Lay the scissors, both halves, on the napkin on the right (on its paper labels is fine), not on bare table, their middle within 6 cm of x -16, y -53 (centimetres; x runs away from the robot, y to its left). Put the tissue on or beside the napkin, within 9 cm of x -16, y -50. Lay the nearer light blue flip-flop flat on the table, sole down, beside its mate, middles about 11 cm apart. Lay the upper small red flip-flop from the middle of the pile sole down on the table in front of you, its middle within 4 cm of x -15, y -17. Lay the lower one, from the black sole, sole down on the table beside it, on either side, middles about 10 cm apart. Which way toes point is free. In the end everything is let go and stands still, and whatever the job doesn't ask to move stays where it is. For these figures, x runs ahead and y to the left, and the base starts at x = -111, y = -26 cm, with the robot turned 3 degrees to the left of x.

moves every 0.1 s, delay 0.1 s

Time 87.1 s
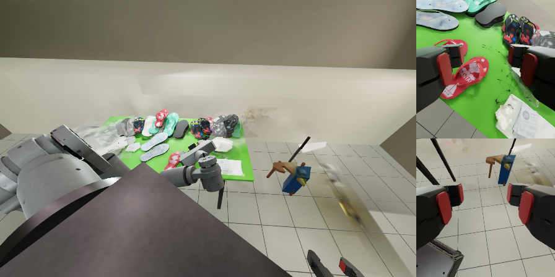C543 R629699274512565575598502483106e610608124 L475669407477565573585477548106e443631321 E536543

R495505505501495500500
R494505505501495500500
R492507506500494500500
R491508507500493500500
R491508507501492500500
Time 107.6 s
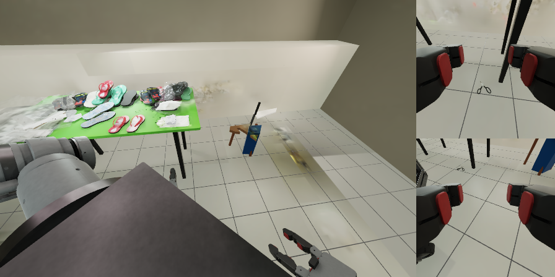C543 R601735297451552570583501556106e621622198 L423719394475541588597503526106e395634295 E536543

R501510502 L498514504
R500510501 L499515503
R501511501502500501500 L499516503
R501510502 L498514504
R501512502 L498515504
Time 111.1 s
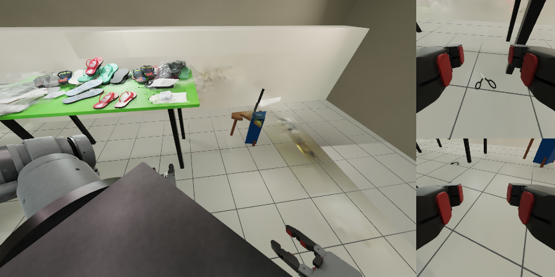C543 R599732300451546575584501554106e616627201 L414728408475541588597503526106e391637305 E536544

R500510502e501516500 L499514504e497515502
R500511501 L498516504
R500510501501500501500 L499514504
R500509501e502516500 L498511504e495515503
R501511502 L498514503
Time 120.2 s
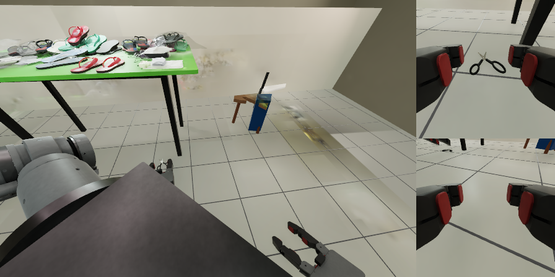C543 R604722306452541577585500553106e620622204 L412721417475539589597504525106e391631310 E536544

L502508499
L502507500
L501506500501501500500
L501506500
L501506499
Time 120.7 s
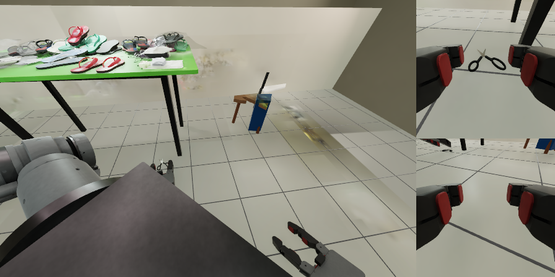C543 R604722306452541577585500553106e620622204 L412724417476538589597504525106e393632310 E536544

L501503500
L501503500
L501504499
L501505499
L501504500
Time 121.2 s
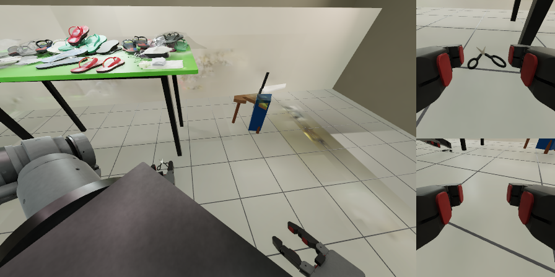C543 R604722306452541577585500553106e620622204 L413726417476538589597504525106e395632310 E536544

L501504500
L501504500
L501505499
L501503499e502502494
L501503500e502502493
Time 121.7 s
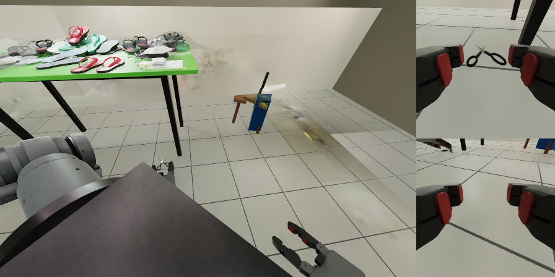C543 R604722306452541577585500553106e620622204 L414727417476538590597503524106e397633310 E536544

L501504499500501500500
L501505499
L500502500
hold
hold
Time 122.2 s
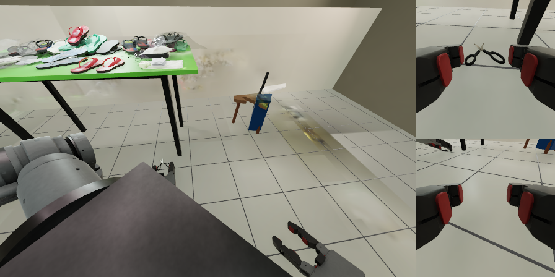C543 R604722306452541577585500553106e620622204 L414729417477538590597503524106e398633309 E536544

hold
L499502499
L498503498501500501500
L499504498
L499503498
L500502499
L500504499
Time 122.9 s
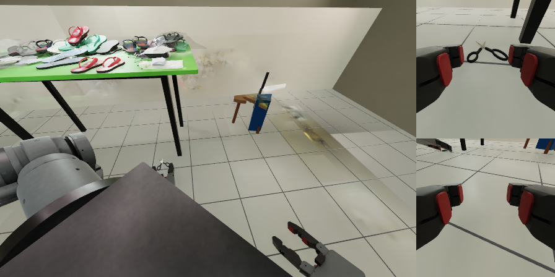C543 R604722306452541577585500553106e620622204 L413730416476537590597504524106e400634308 E536544

L500504499
L500504499501500501500
L500502500e505502493
L501502500e501501493
L501503500
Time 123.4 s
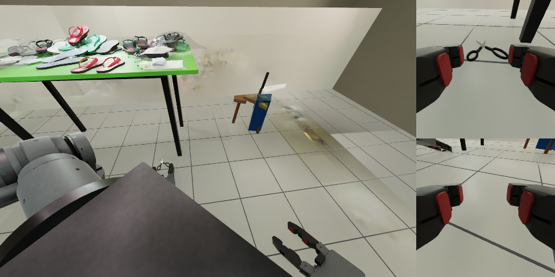C543 R604722306452541577585500553106e620622204 L413731416476536590597504524106e403635308 E536544

L502503500
L499503500
L500500500
L500500500
L499502499
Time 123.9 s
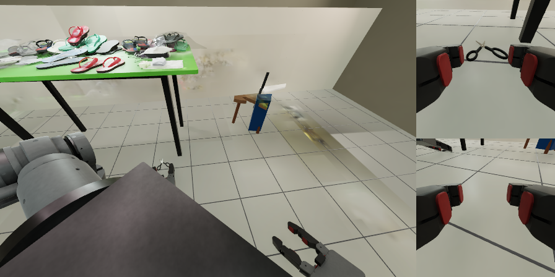C543 R604722306452541577585500553106e620622204 L413732416476535590597505524106e404635307 E536544

hold
hold
L500499501
L500497502
L500498503
L499500504
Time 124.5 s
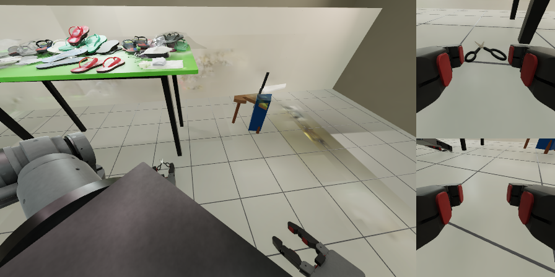C543 R604722306452541577585500553106e620622204 L414731417477536590597504524106e403635307 E536544

L499501504
L500501503
L499500503
L499500504
L499500503e502501495
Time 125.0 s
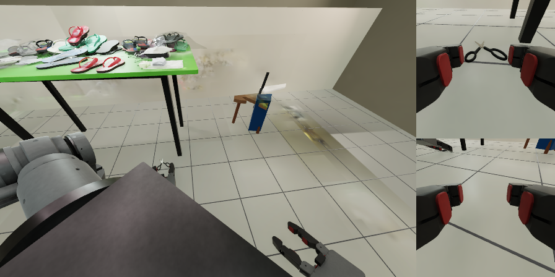C543 R604722306452541577585500553106e620622204 L413732418477536590597504523106e403635308 E536544

L500501502500500500484e503501494
L500502500500500500484
L501502499500500500505
L501501500500500500486
hold
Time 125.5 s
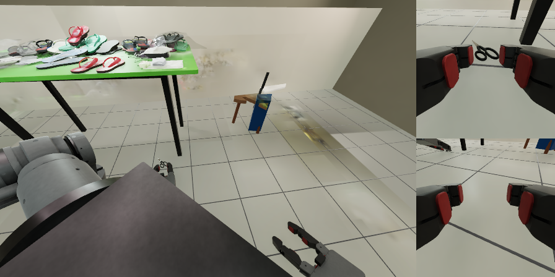C543 R604722306452541577585500553106e620622204 L412731419476536590597504524084e403635307 E536544

L500501500500500500493
L500500500500500500493
L500500500500500500526
hold
L500500500500500500517
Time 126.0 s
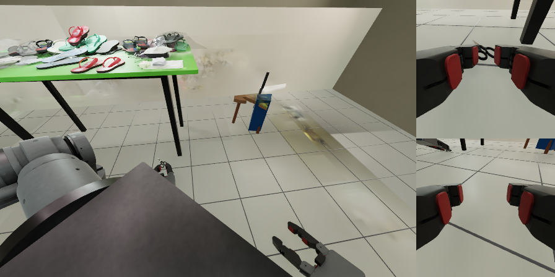C543 R604722306452541577585500553106e620622204 L412732419476536590597505524076e403635307 E536544

hold
L500501500500500500509
hold
hold
L500500500500500500519
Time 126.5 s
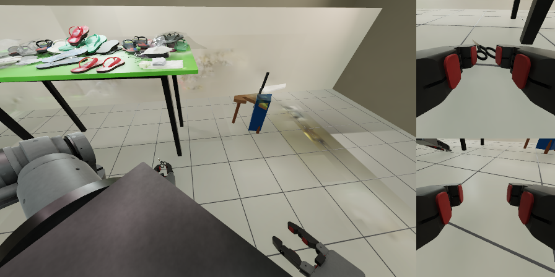C543 R604722306452541577585500553106e620622204 L412732419476536590597505524066e403635307 E536544

hold
L500500500500500500513
hold
hold
L500501500500500500516
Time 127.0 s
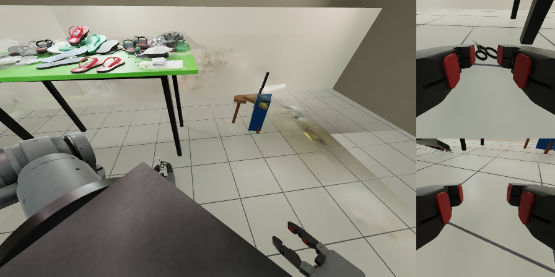C543 R604722306452541577585500553106e620622204 L412732419476536590597505524076e403635307 E536544

hold
L500500500500500500515
hold
L500501500500500500506
L500500500500500500509
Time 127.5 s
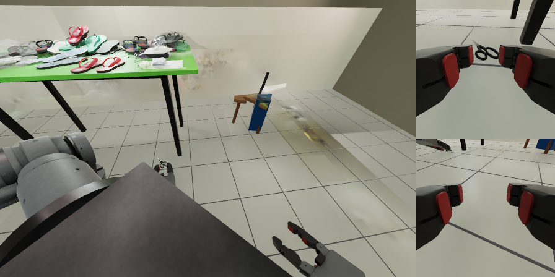C543 R604722306452541577585500553106e620622204 L412732419476536590597505524076e403635307 E536544

hold
L500501500500500500522
hold
L500500500500500500512
hold
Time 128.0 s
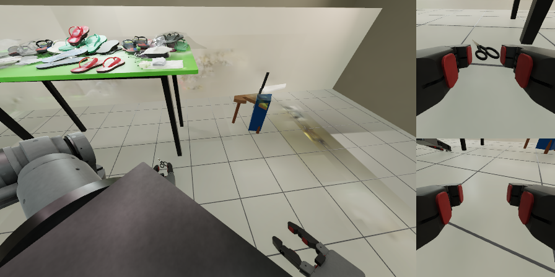C543 R604722306452541577585500553106e620622204 L412732419476536590597505524065e403635307 E536544

hold
L500501500500500500517
hold
L500500500500500500516
hold
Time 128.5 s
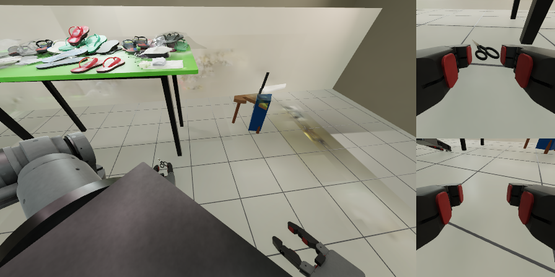C543 R604722306452541577585500553106e620622204 L412732419476536590597505524067e403635307 E536544

L500500500500500500506
L500500500500500500512
hold
L500501500500500500512
hold
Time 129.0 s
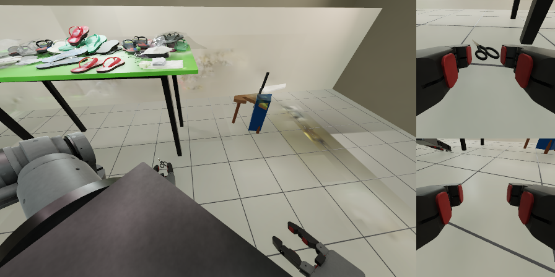C543 R604722306452541577585500553106e620622204 L412732419476536590597505524067e403635307 E536544

L500500500500500500508
L500500500500500500505
hold
L500500500500500500520
hold
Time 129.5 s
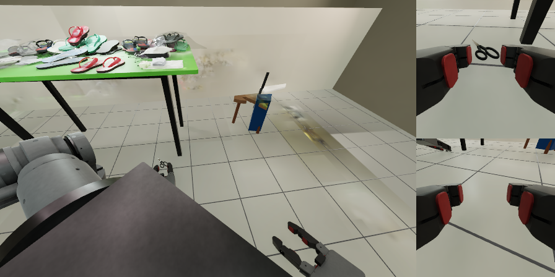C543 R604722306452541577585500553106e620622204 L412732419476536590597505524054e403635307 E536544

L500500500500500500514
hold
L500501500500500500506
L500501500500500500513
hold
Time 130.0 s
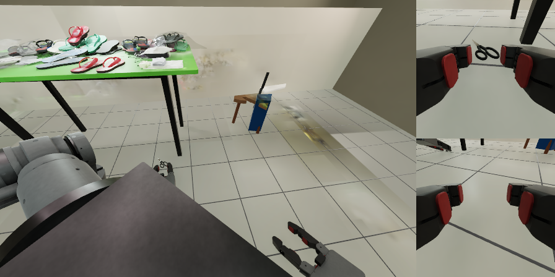C543 R604722306452541577585500553106e620622204 L412732419476536590597505524049e403635307 E536544

L500500500500500500512
hold
L500500500500500500508
L500500500500500500505
hold
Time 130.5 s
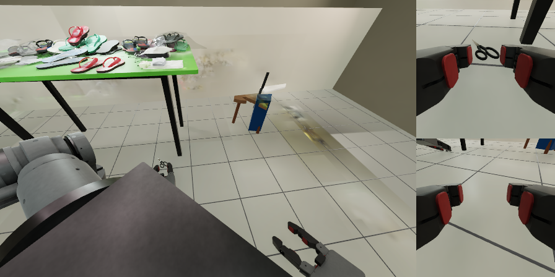C543 R604722306452541577585500553106e620622204 L412732419476536590597505524052e403635307 E536544

L500501500500500500519
hold
L500500500500500500513
hold
hold
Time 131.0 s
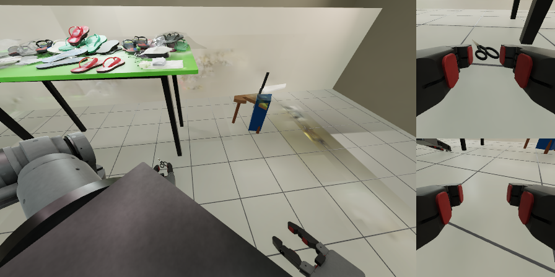C543 R604722306452541577585500553106e620622204 L412732419476536590597505524058e403635307 E536544

L500500500500500500516
hold
L500501500500500500517
hold
L500500500500500500506
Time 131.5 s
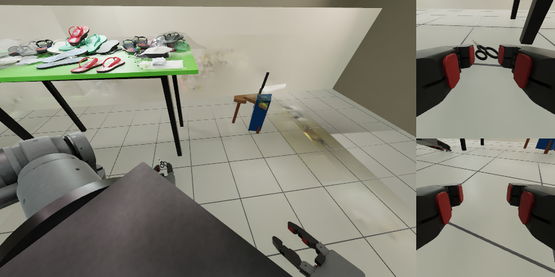C543 R604722306452541577585500553106e620622204 L412732419476536590597505524071e403635307 E536544

L500500500500500500507
hold
L500500500500500500518
hold
L500501500500500500512
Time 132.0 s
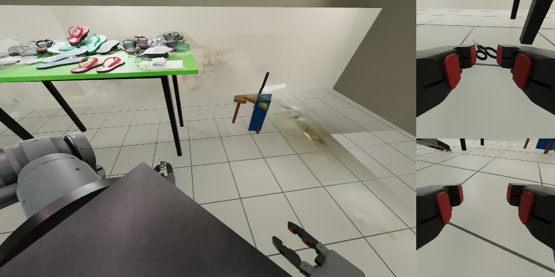C543 R604722306452541577585500553106e620622204 L412732419476536590597505524075e403635307 E536544

hold
hold
L500500500500500500516
hold
L500500500500500500517
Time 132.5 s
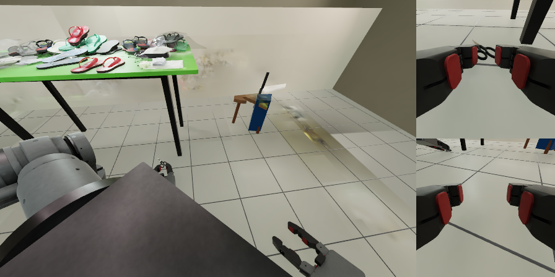C543 R604722306452541577585500553106e620622204 L412732419476536590597505524076e403635307 E536544

hold
L500500500500500500507
L500501500500500500505
hold
L499500500500500500520
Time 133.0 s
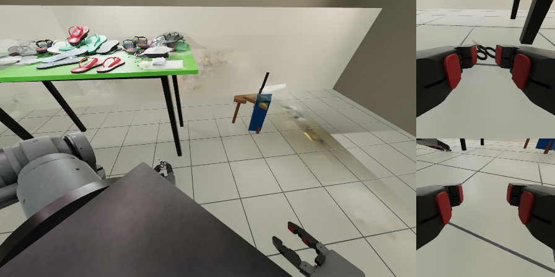C543 R604722306452541577585500553106e620622204 L412732419476536590597505524065e404635307 E536544

hold
L500500500500500500514
hold
L500501500500500500505
L500501500500500500513
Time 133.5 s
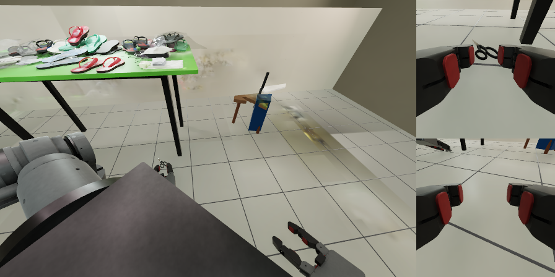C543 R604722306452541577585500553106e620622204 L412732419476536590597505524076e404635307 E536544

hold
L500500500500500500515
hold
L500500500500500500508
hold
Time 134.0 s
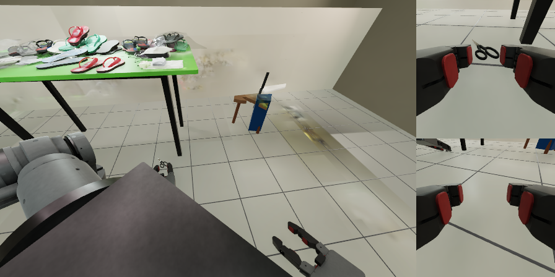C543 R604722306452541577585500553106e620622204 L412732419476536590597505524075e404635307 E536544

hold
L500500500500500500518
hold
L500501500500500500517
hold
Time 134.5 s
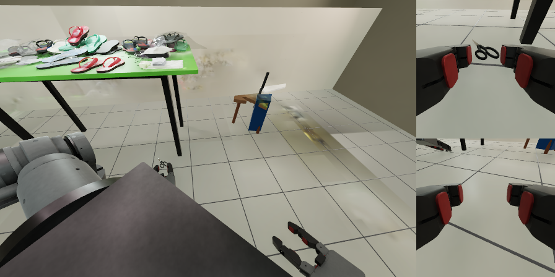C543 R604722306452541577585500553106e620622204 L412732419476536590597505524067e404635307 E536544

L500500500500500500506
L500500500500500500510
hold
L500500500500500500521
hold
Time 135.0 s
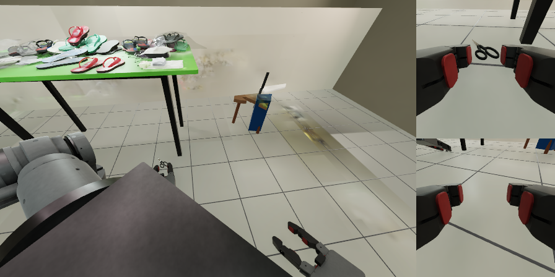C543 R604722306452541577585500553106e620622204 L412732419476536590597505524053e404635307 E536544

L500500500500500500516
hold
L500500500500500500506
L500501500500500500511
hold
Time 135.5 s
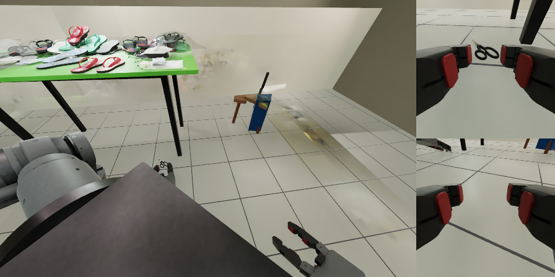C543 R604722306452541577585500553106e620622204 L413732419476536590597504524048e404635307 E536544

L501500500500500500514
hold
L500501500500500500508
hold
hold
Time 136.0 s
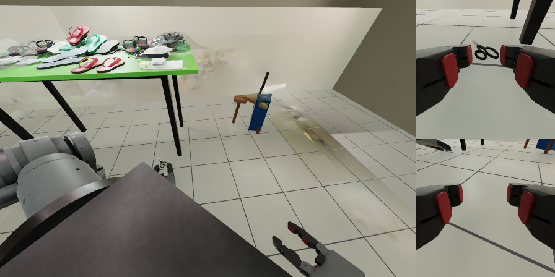C543 R604722306452541577585500553106e620622204 L413732419476536590597505524051e404635307 E536544

L500500500500500500520
hold
L500500500500500500517
L500501499
L500500500500500500506
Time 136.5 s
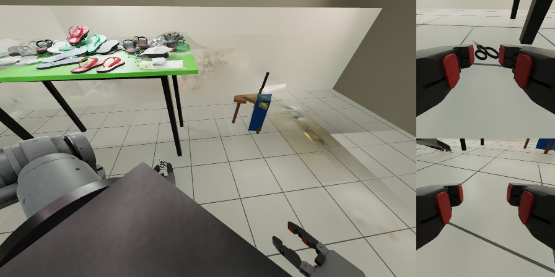C543 R604722306452541577585500553106e620622204 L413732419476536590597505524070e404635307 E536544

L500500500500500500508
hold
L500500500500500500518
hold
L499500500500500500512
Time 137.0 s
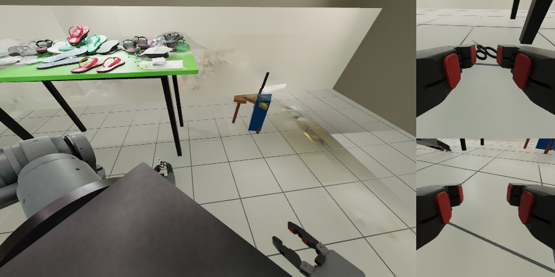C543 R604722306452541577585500553106e620622204 L413732419476536590597504524076e404635307 E536544

hold
hold
L500501500500500500517
hold
L500500500500500500517
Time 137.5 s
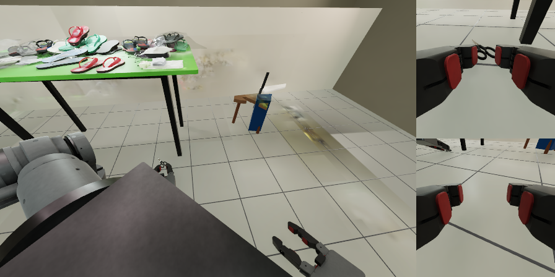C543 R604722306452541577585500553106e620622204 L413732419476536590597504524071e404635307 E536544

hold
L500500500500500500507
L500501500500500500507
hold
L500500500500500500519
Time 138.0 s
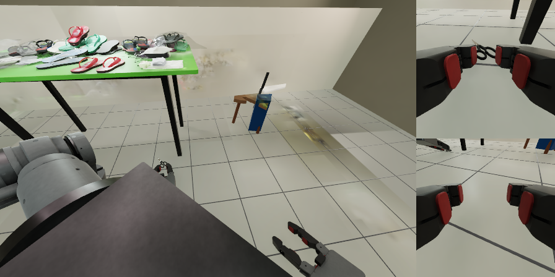C543 R604722306452541577585500553106e620622204 L413732419476536590597504524065e404635307 E536544

hold
L500500500500500500515
hold
L501500500500500500506
L501500500500500500510
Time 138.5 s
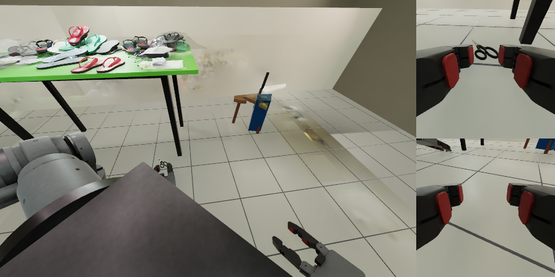C543 R604722306452541577585500553106e620622204 L413732419476536590597504524076e404635307 E536544

hold
L500500500500500500514
hold
L500501500500500500509
L500501500500500500505
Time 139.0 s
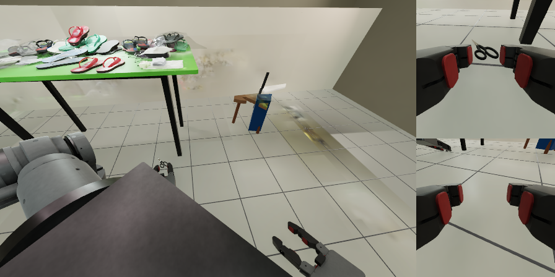C543 R604722306452541577585500553106e620622204 L413732419476536590597504524075e404635307 E536544

hold
L500500500500500500518
hold
L500501500500500500515
hold
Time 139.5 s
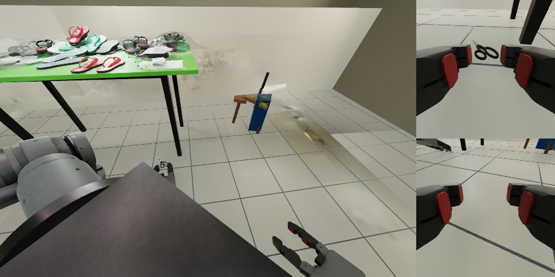C543 R604722306452541577585500553106e620622204 L413732419476536590597504524068e404635307 E536544

L500500500500500500505
L500500500500500500512
hold
L500500500500500500515
hold
